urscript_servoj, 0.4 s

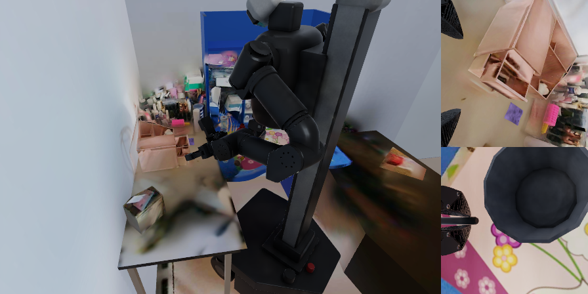R joints 30 -14 29 -128 -100 -25 -83, 158 -71 19, -2 27 -96, -100 -9 0, 11. L joints 58 13 5 -143 10 26 1, 270 240 114, 80 -10 -59, -14 -99 -2, 92. Camera -418 845 795, 54 -61 -58, -75 -66 0
servoj([0.5200, -0.2394, 0.5096, -2.2398, -1.7522, -0.4432, -1.4431]) # right
rq_move(223) # right
servoj([1.0185, 0.2240, 0.0898, -2.4982, 0.1812, 0.4584, 0.0133]) # left
rq_move(0) # left

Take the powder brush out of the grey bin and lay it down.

servoj([0.5207, -0.2410, 0.5135, -2.2391, -1.7524, -0.4451, -1.4418]) # right
rq_move(155) # right
